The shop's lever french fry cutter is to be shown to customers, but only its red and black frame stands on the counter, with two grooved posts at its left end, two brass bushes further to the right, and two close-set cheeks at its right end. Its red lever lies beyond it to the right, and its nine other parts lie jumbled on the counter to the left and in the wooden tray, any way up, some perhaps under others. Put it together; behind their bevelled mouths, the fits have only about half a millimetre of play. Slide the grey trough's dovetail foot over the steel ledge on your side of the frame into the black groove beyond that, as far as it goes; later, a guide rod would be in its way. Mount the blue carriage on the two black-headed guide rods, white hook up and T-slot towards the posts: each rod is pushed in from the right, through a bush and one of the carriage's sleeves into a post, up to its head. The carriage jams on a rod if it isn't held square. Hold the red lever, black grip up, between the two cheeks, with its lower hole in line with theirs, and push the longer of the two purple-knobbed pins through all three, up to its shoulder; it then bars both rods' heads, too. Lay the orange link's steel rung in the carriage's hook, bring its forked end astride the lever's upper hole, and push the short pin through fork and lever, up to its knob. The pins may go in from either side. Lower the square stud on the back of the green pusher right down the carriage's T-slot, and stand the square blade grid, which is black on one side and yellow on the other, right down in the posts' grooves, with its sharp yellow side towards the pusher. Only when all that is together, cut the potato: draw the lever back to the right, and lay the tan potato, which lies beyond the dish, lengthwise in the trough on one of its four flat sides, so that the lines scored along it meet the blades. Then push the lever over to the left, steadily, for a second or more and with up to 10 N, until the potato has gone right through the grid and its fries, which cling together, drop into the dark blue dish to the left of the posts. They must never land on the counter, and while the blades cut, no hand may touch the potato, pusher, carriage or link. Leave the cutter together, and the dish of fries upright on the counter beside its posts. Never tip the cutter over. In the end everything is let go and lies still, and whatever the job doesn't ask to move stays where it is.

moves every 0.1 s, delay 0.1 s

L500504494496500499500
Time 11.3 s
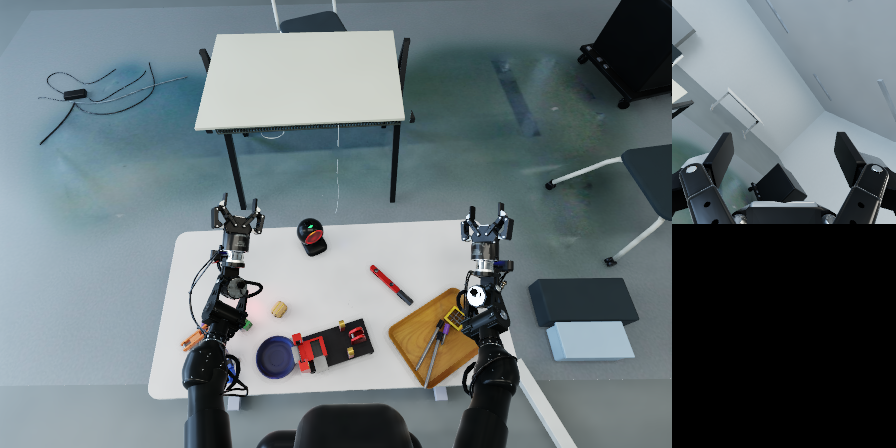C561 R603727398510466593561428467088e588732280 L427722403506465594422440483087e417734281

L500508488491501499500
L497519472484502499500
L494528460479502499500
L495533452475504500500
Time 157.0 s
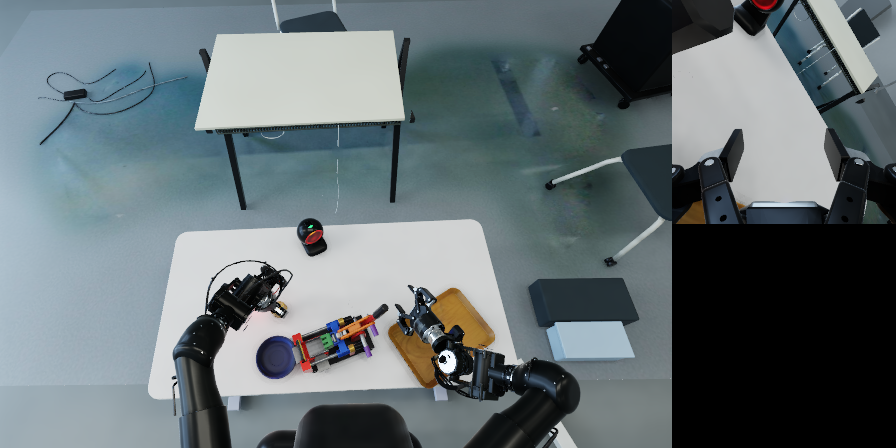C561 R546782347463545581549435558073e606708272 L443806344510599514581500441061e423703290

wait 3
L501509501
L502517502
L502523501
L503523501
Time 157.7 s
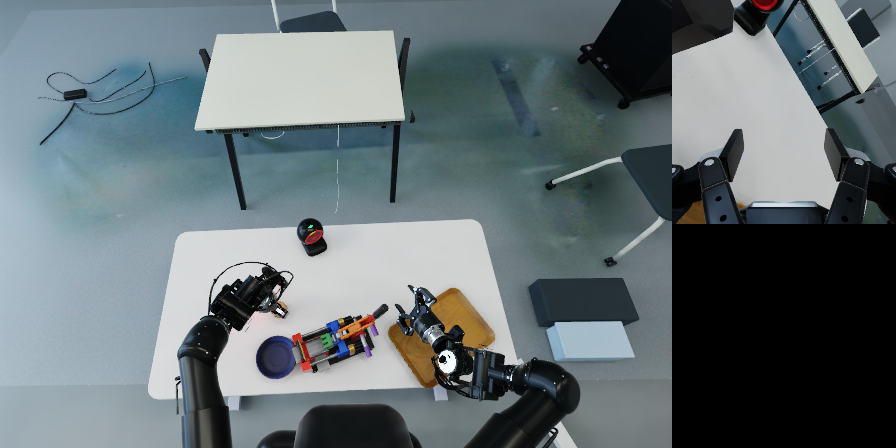C561 R546782347463545581549435558073e606708272 L444812345510599514581500441061e425707291

L502519501
L502515500
L501508500
L500503500
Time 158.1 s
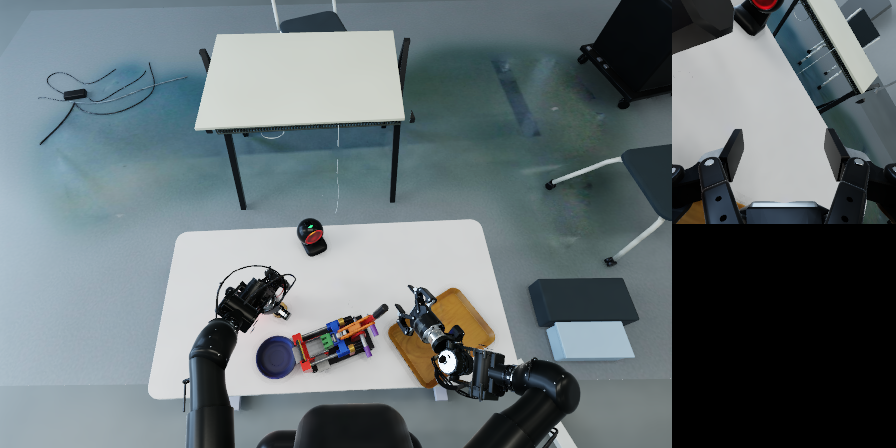C561 R546782347463545581549435558073e606708272 L445818345510599513581500441061e427713291

L500500501500500500460
L500500501500500500460
L500500500499500500460
L499500500499500500460
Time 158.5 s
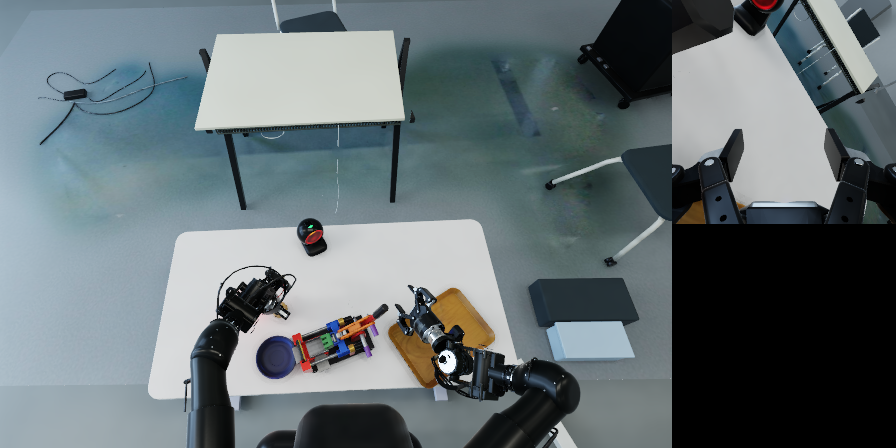C561 R546782347463545581549435558073e606708272 L445818345510599513581500441041e428713291

L499500500500500500460
L500500500500500500460
hold
hold
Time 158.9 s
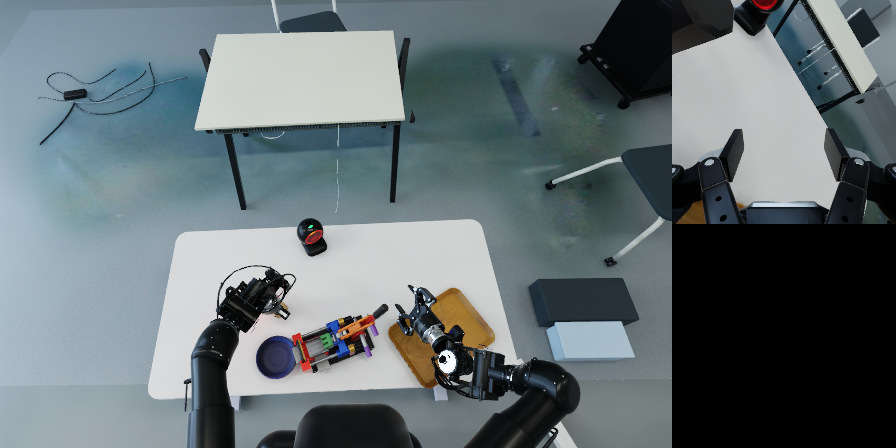C561 R546782347463545581549435558073e606708272 L444818345510599513581500441041e428714291

hold
hold
L500491500
L500481500
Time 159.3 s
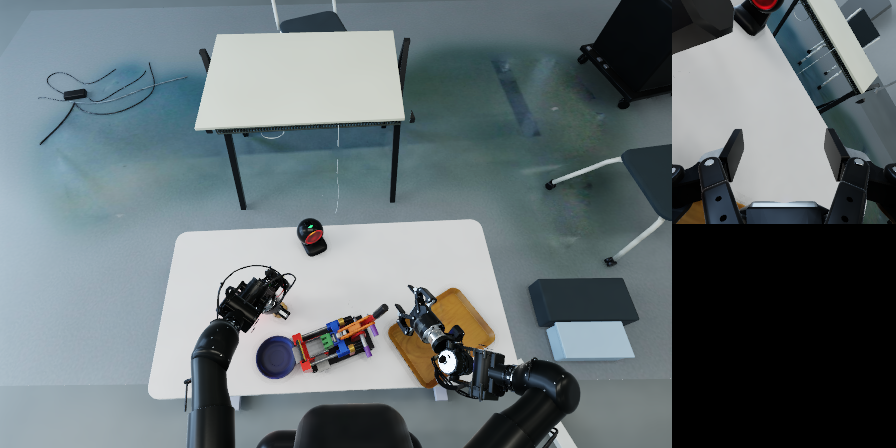C561 R546782347463545581549435558073e606708272 L445817344510599512581499441041e427711291

L502463502503501500490
L505450502505502499490
L518445491505508498490
L529446480505512498490
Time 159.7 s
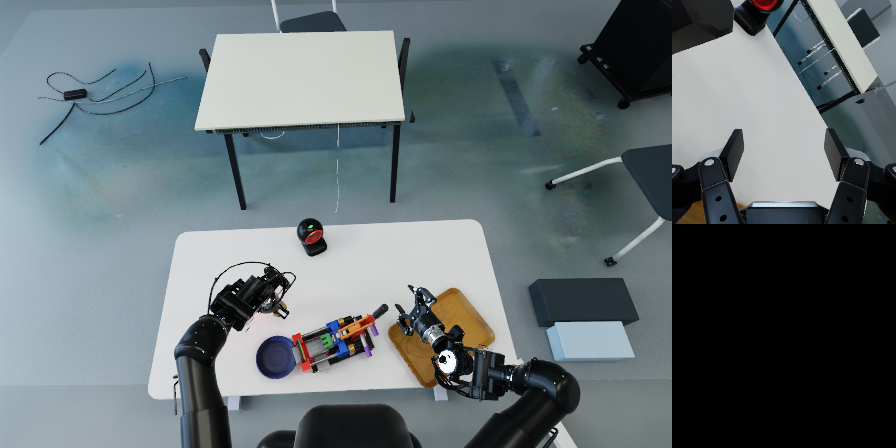C561 R546782347463545581549435558073e606708272 L447802342510598515578502437041e423698289

L540455467503516498490
L542462462503519499490
L543472456502521499490
L543478454502523500490
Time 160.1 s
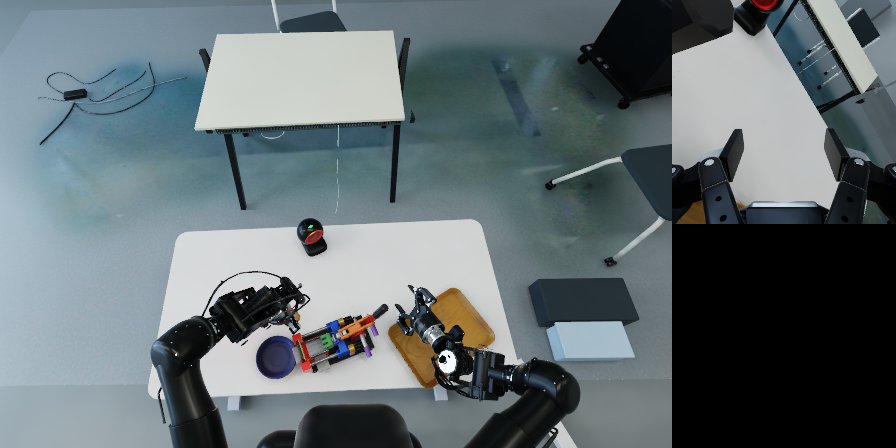C561 R546782347463545581549435558073e606708272 L464788326515598514559502419041e422683286

L536495456500522501490
L532509459498520501490
L518519474496512502490
L508522487496506501490
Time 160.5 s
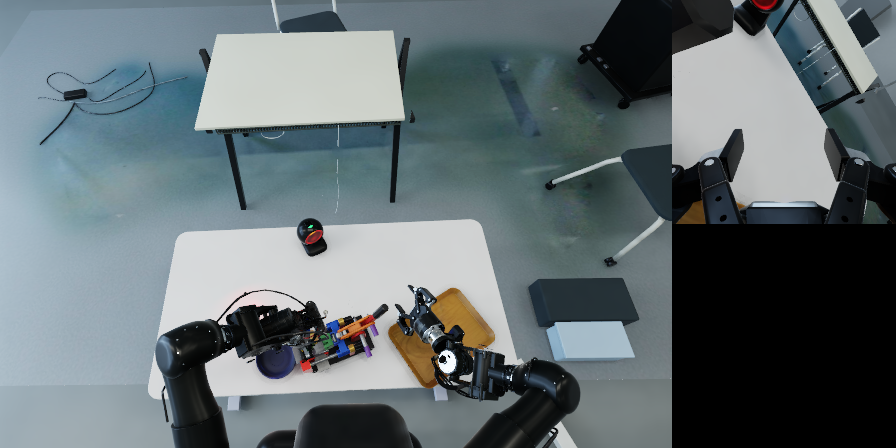C561 R546782347463545581549435558073e606708272 L476790311517598508537501407041e426680286

L501514497
L500506497
hold
hold
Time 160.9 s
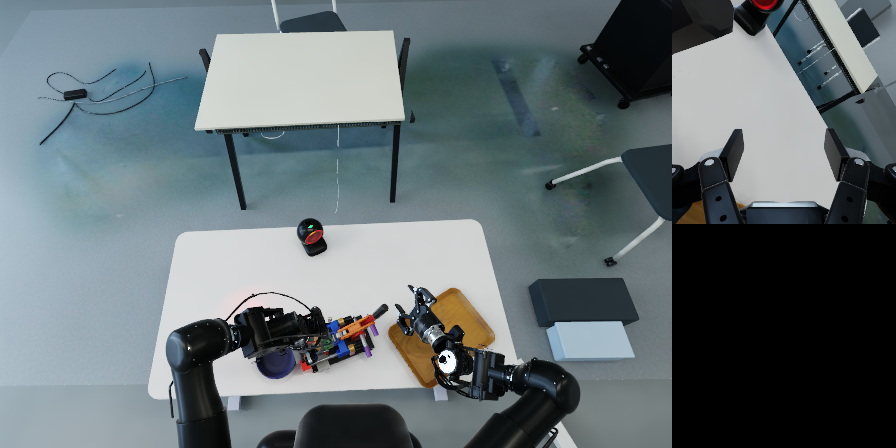C561 R546782347463545581549435558073e606708272 L476793310517598506535500406041e429684288

hold
L501508501
L500515501501501500490
L499519499
L500518498
L500511499
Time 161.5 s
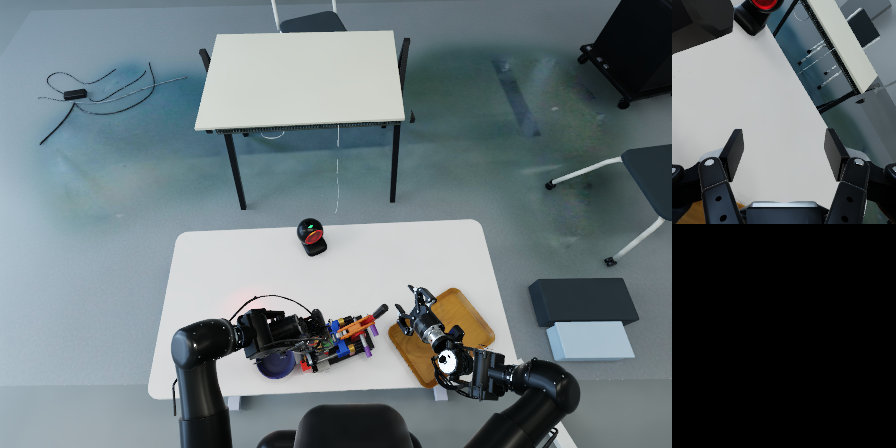C561 R546782347463545581549435558073e606708272 L476799310517598507534501406041e429687289

L500504500
hold
hold
hold
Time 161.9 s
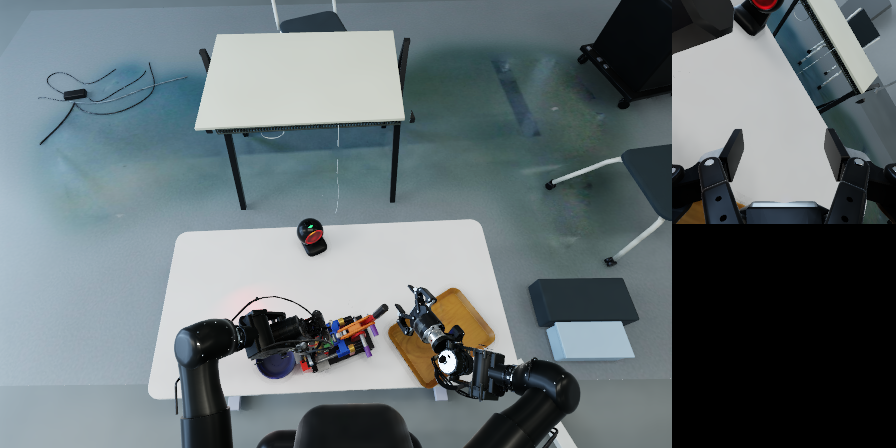C561 R546782347463545581549435558073e606708272 L476801310517598506534500406041e430688290

hold
R498498497504495498496 L500500500500500500515
R496497495507490496500 L500500500500500500515
R495496488511481492460 L498490499500500500513
R493493483514474489460e510500486 L496479499
R493493483514471486460e510498486 L493461502503499498500
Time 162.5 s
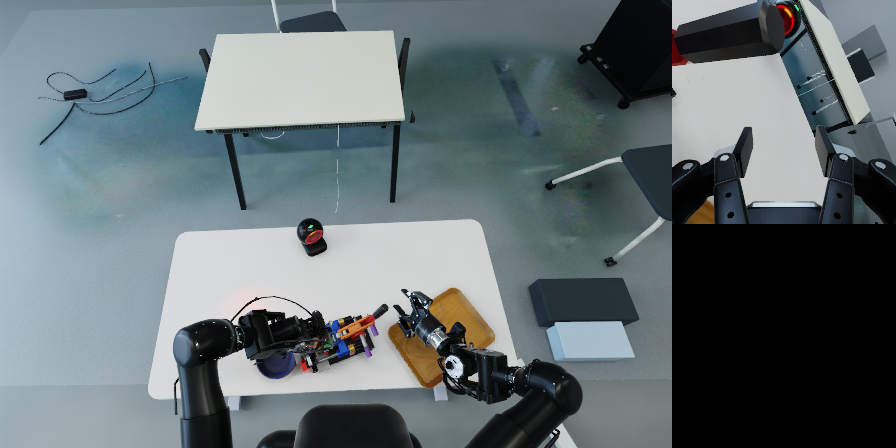C561 R542779343448537577530424558048e607707271 L476799309516599506534500406054e428686288

R494495483513471485461 L491449505507499496500
R490496488512472486473 L480455524516493491500
R485494493511473487490 L471465541524488486500
R483495499508480491500 L460484550525484486500
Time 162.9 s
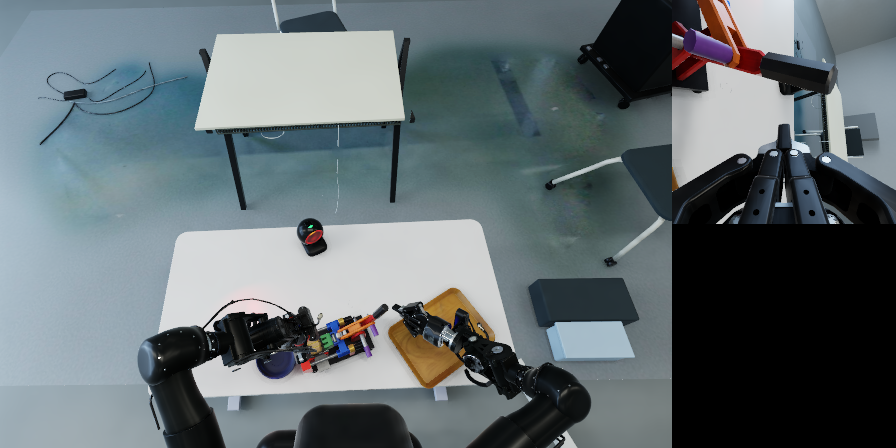C561 R537778335425538554487411545000e608706269 L468781318526593528542516410054e415678280

R484497502505486494500e495504507 L458496554524483486500
R490499501503493497500e498506502 L457506553521483487500
R497501501 L458510551520483488500
R500503499 L469510534515488491500
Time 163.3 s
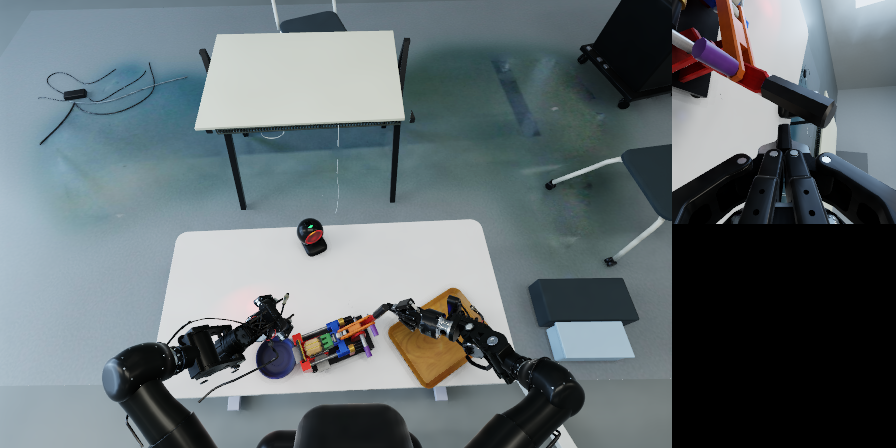C561 R532777336421539546478410538000e606706271 L455779338531573560561533428054e402684275

L480510517509492494500e489524499
L491506506503496497500
L496503502
hold
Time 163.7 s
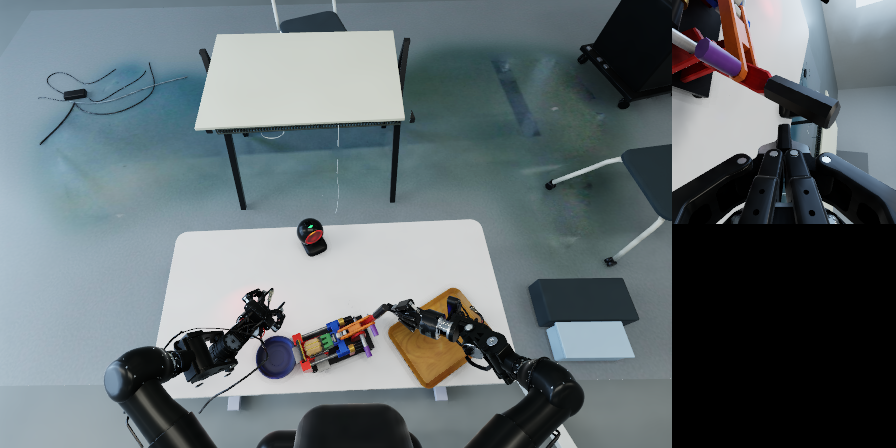C561 R532777336421539546478410538000e606707271 L448782345530564571570536438054e398692275

hold
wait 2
R494496498
R488493496
R485488495501500500500
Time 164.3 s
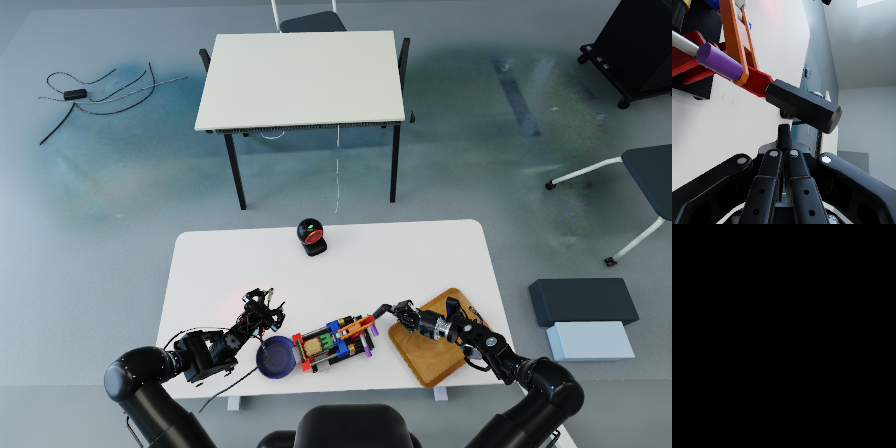C561 R530777334421540546477410538000e607706271 L448782345530564571570536438054e398692275

R486487496502500499500
R485487496503500499500
R485487496503500499500
R484489495503499499500
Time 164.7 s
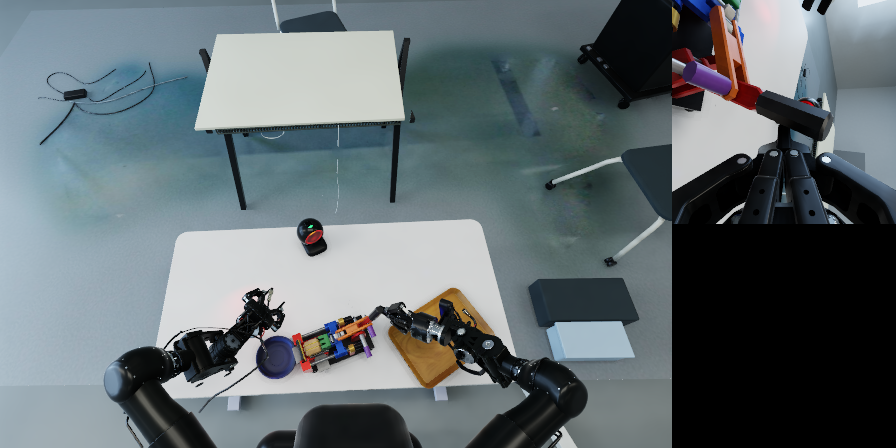C561 R525773333422540548476410536000e607704271 L448782345530564571570536438054e398692275

R483489495
R483491495503500499500
R481491494
R480493493502499499500
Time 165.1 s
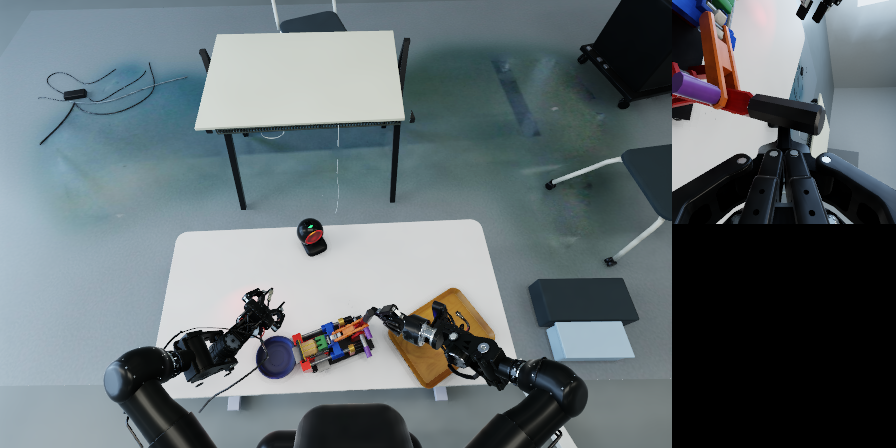C561 R519770331423540550474409532000e606703271 L448782345530564571570536438054e398692275

R478493492502498499500
R477494490503498500500
R480495492503499500500
R480497492502499499500
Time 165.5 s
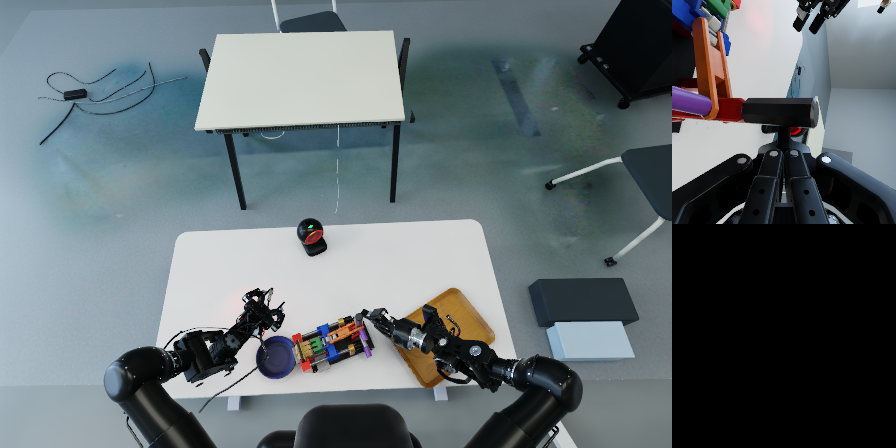C561 R512768328423539551473408528000e604704274 L448782345530564571570536438054e398692275

R480499492502499499500
R480500492502498499500
R480500492502498499500
R480502492502499499500
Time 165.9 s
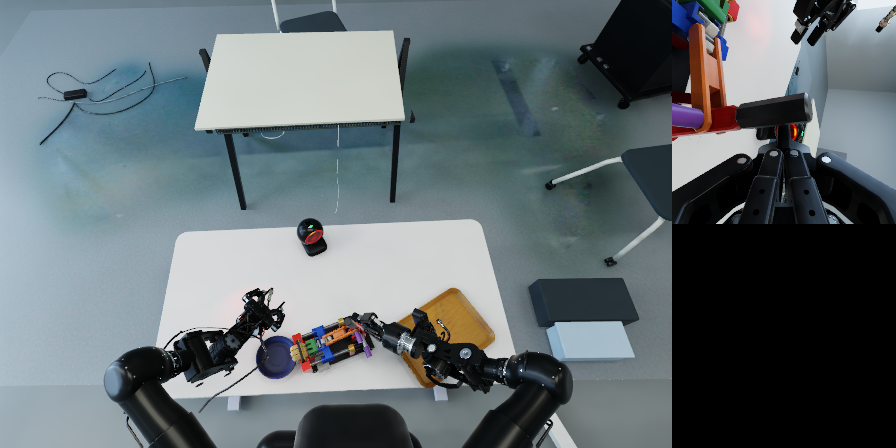C561 R506768326424539552471408526000e602705276 L448782345530564571570536438054e398692275

R480503492
R480504491502499499500
R480505491
R481506491501499499500e490514507
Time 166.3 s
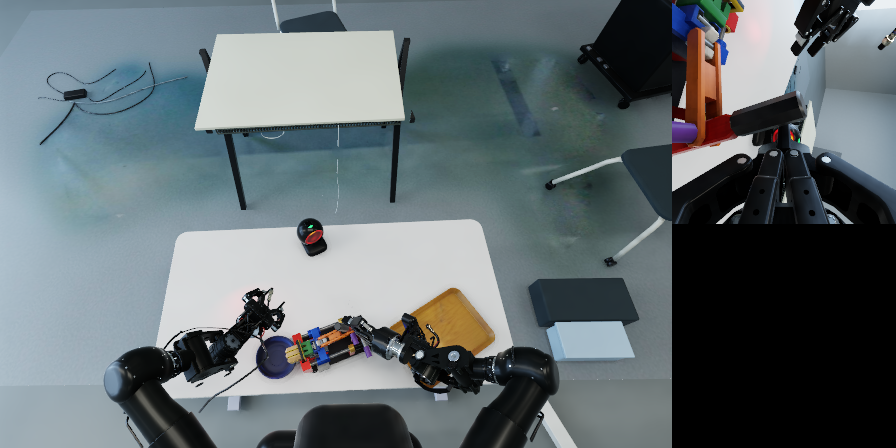C561 R498770323425538554469407522000e597709280 L448782345530564571570536438054e398692275

R483506492502499499500e491514506
R490504495
R496502497
hold
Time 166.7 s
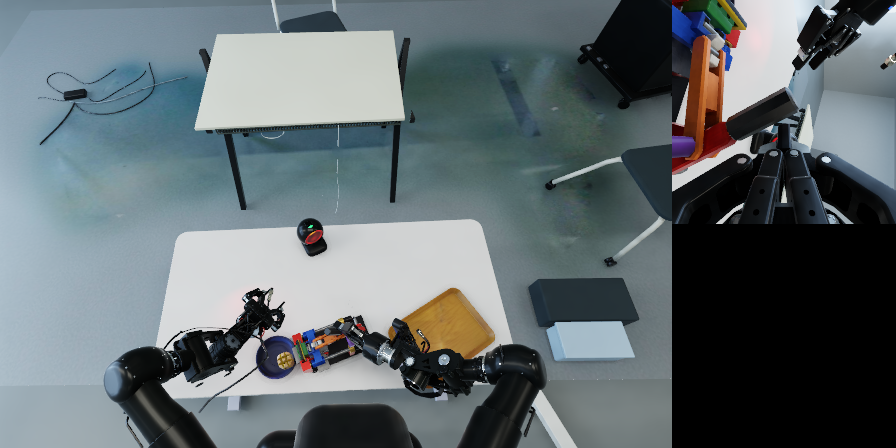C561 R494771321424538554468407520000e595713282 L448782345530564571570536438054e398692275

hold
hold
hold
hold
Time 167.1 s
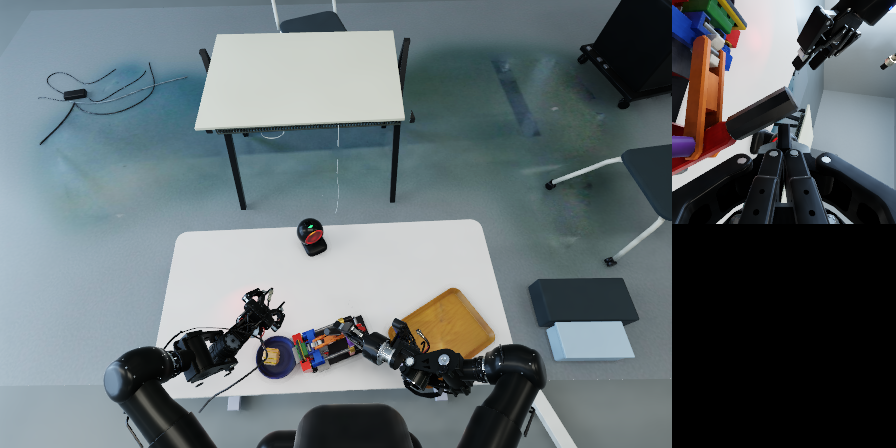C561 R494771321424538554468407520000e595712281 L448782345530564571570536438054e398692275

R508494503
R516487505
R533478514501506501500
R546474520502511501500
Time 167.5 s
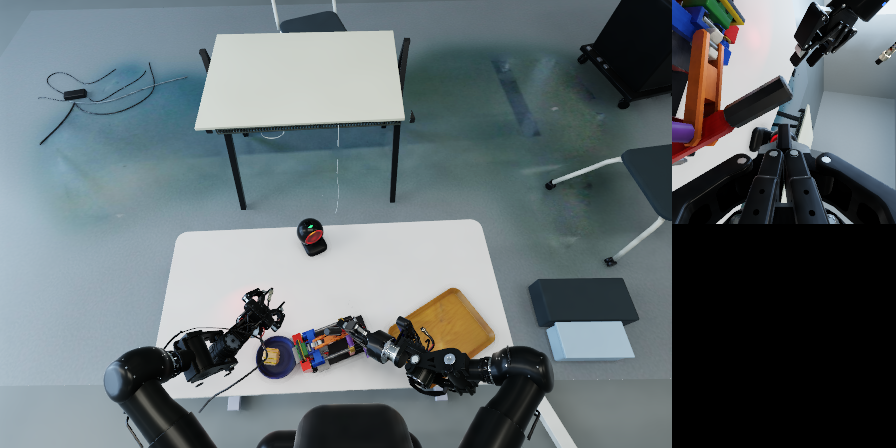C561 R500767323425537555469407521000e599709278 L448782345530564571570536438054e398692275

R558487527501517500500
R565502531499521500500
R566520531497521498500
R563530530496520497500
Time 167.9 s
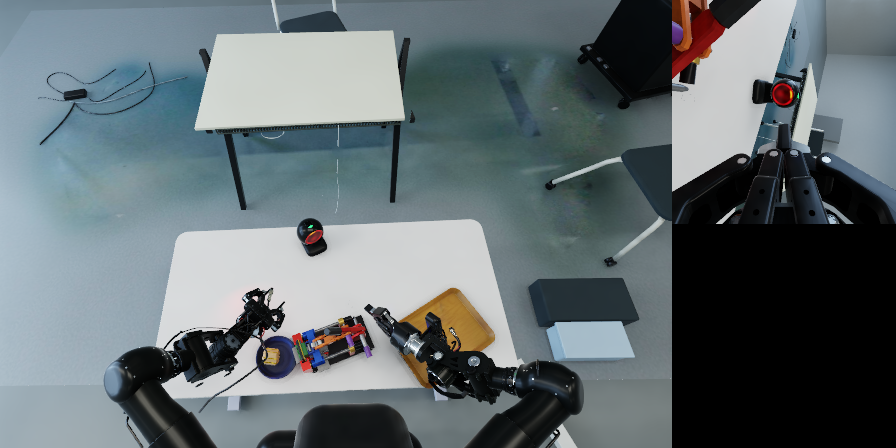C561 R523767335441538572475408529000e607706271 L448782345530564571570536438054e398692275

R557534528496519497500
R552535525496517497500
R536527517497511498500
R523518511498507498500
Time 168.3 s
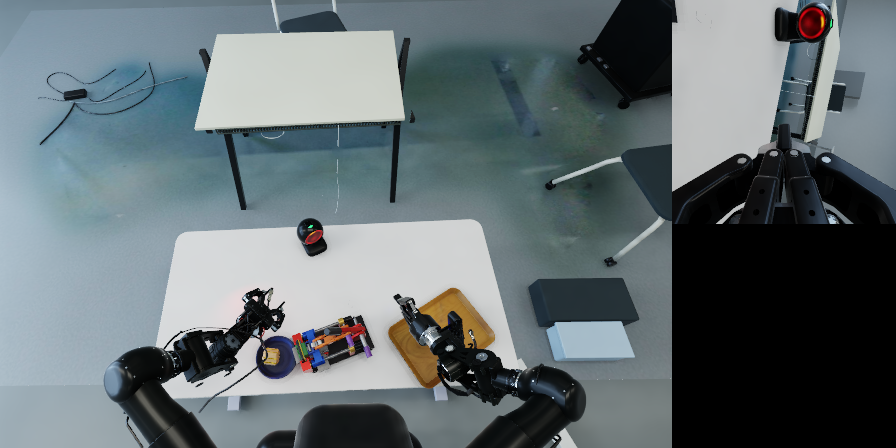C561 R542779345459543580479410538000e608709269 L448782345530564571570536438054e398692275

R509507505499503499500
R502502502
hold
hold
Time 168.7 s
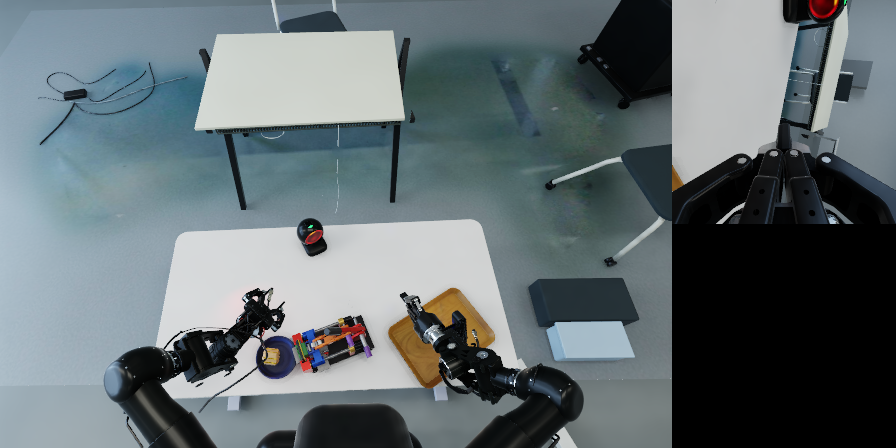C561 R546782347463545582479411540000e608710269 L448782345530564571570536438054e398692275

R499500501500500500540
R499500501500500500540
R500500500500500500540
R500499500500500500540
R500499500500500500540
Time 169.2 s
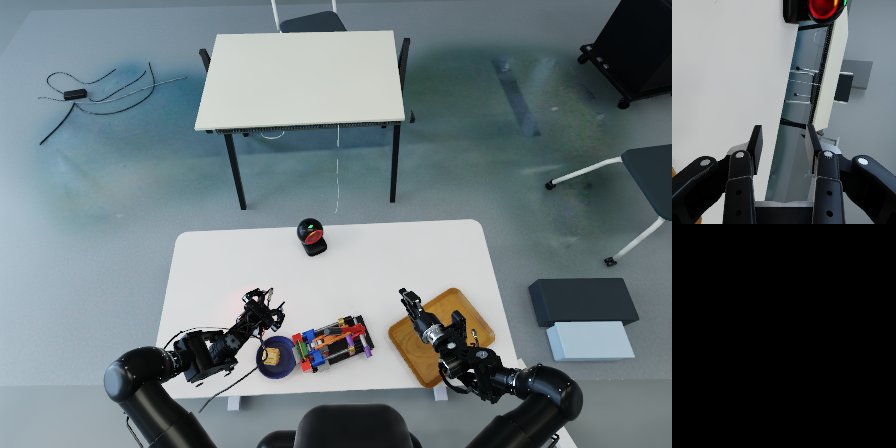C561 R546782347463545581479411540055e608710269 L448782345530564571570536438054e398692275

R500499500500500500532
R501499501500500500516
R501499501500500500505
hold
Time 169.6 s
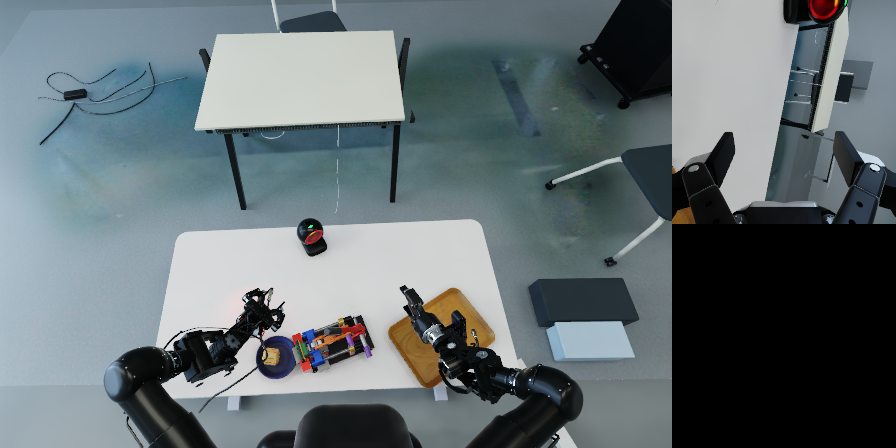C561 R546782347463545581479411540086e608710269 L448782345530564571570536438054e398692275

hold
hold
hold
hold
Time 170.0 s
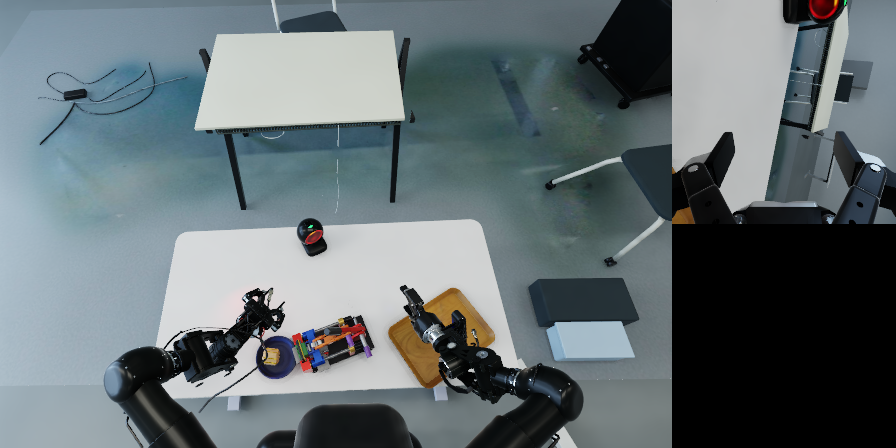C561 R546782347463545581479411540086e608710269 L448782345530564571570536438054e398692275

hold
hold
hold
hold
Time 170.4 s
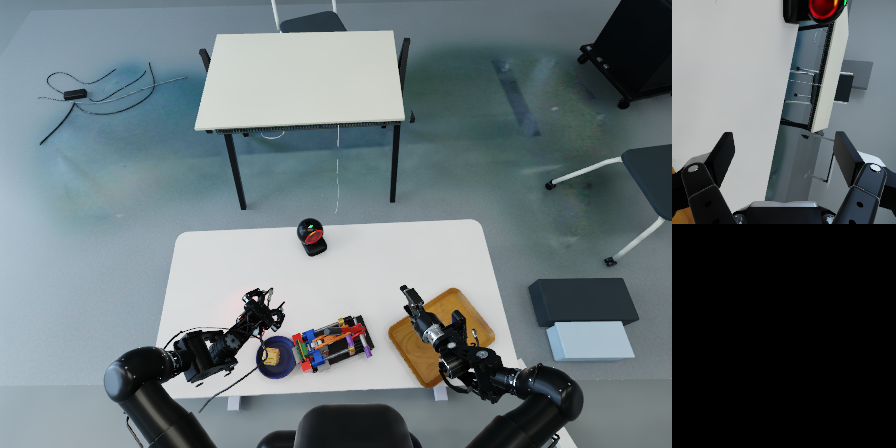C561 R546782347463545581479411540086e608710269 L448782345530564571570536438054e398692275

hold
hold
hold
hold
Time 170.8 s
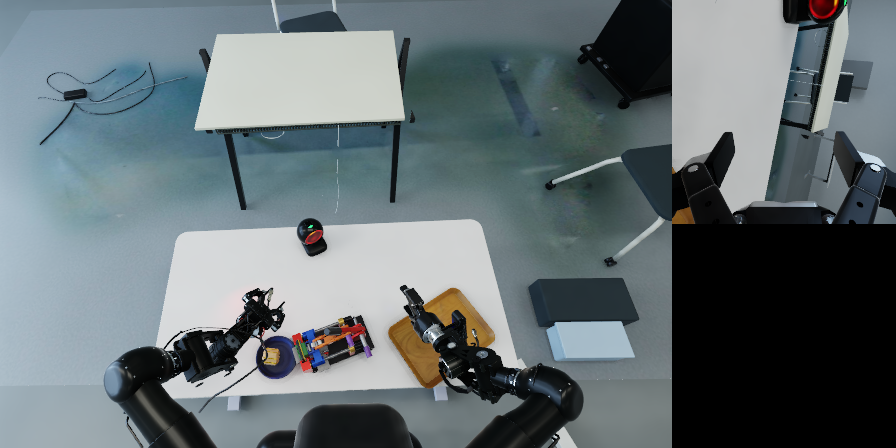C561 R546782347463545581479411540086e608710269 L448782345530564571570536438054e398692275

done
